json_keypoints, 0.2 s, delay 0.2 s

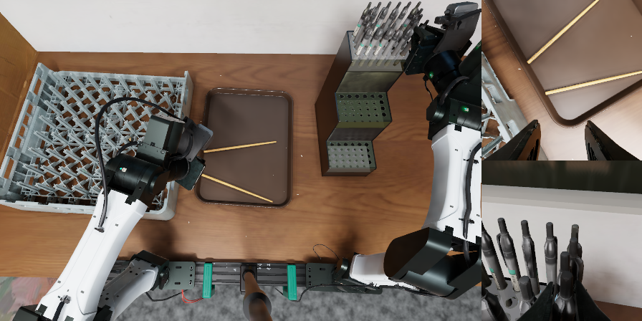R 493 -338 407, 97 16 -19, 17 -99 1, 11. L 257 136 234, 40 -27 -88, -56 -83 1, 29. Camera 24 19 906, 34 1 -94, 2 -100 -1
{"right": {"points": [376.5, -357.4, 429.6, 490.2, -322.5, 407.2, 495.4, -353.5, 407.4]}, "left": {"points": [209.5, 168.4, 339.1, 243.5, 115.1, 234.1, 271.1, 156.2, 233.9]}}

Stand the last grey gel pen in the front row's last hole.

{"right": {"points": [376.3, -357.2, 420.1, 491.0, -328.1, 397.7, 494.3, -347.9, 397.9]}, "left": {"points": [209.5, 168.4, 339.1, 243.2, 115.0, 234.1, 271.1, 156.4, 233.8]}}
